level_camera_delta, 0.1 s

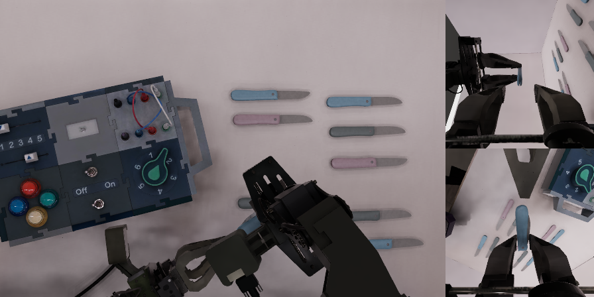R 144 645 -34, -1 100 0, -54 0 84, 22. L 72 653 -82, 84 0 54, 0 100 -1, 44. Camera 844, 11 99 9, 99 -11 0

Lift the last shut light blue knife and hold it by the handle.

R502498501501501500478 L502498501500500499500
